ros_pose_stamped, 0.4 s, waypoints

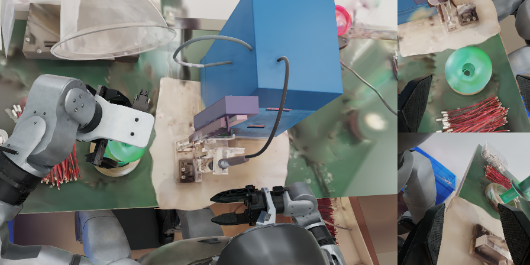R 88 -84 80, -4 97 -24, 79 18 58, 49. L 223 108 205, -18 -53 -83, -94 33 -1, 82. Camera 143 191 852, 13 -31 -94, -7 -95 30
right_pose: {position: {x: 0.0882, y: -0.0842, z: 0.0805}, orientation: {x: -0.337, y: -0.712, z: -0.545, w: 0.285}}
right_gripper: {position: 0.0487}
left_pose: {position: {x: 0.2232, y: 0.1084, z: 0.2051}, orientation: {x: 0.553, y: -0.779, z: 0.174, w: 0.238}}
left_gripper: {position: 0.0817}

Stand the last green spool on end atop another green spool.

right_gripper: {position: 0.0498}
left_pose: {position: {x: 0.2242, y: 0.1083, z: 0.2085}, orientation: {x: 0.555, y: -0.778, z: 0.177, w: 0.237}}
left_gripper: {position: 0.0820}
